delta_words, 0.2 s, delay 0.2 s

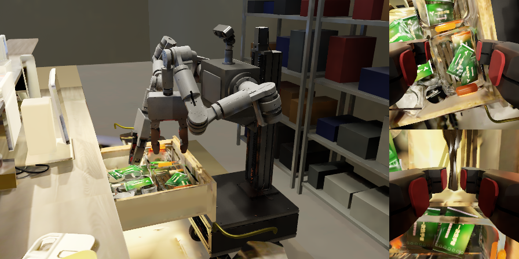R -321 808 1676, -26 96 -10, -32 1 95, 43. L -114 646 1504, 0 98 22, 100 0 2, 106. Base. Camera 676, 0 34 94, 100 0 0

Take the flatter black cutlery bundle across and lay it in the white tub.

R right 2 up 55 away 3 tipaway 0 open 25 L right 0 tipaway 0 B500500500
